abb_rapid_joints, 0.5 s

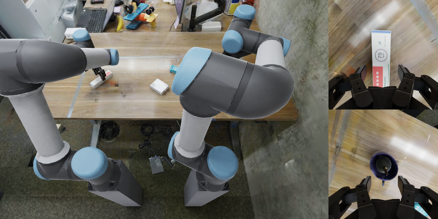R joints -206 -87 109 -112 -90 131, 495 -344 196, 0 0 -100, -39 92 0, 50. L joints -182 -66 107 -132 -90 -140, 573 365 46, 0 0 -100, 67 74 0, 60. Camera -198 -48 918, 52 2 -86, 0 -100 -2
T_ROB_R: MoveAbsJ [-206.5,-86.9,108.9,-111.8,-90.1,131.0], vmax, fine, tool0;
T_ROB_R: g_MoveTo 50.1;
T_ROB_L: MoveAbsJ [-181.8,-65.8,107.2,-131.6,-90.1,-139.8], vmax, fine, tool0;
T_ROB_L: g_MoveTo 59.8;

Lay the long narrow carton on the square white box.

T_ROB_R: g_MoveTo 50.3;
T_ROB_L: MoveAbsJ [-182.0,-65.1,107.9,-132.8,-90.1,-139.9], vmax, fine, tool0;
T_ROB_L: g_MoveTo 60.0;
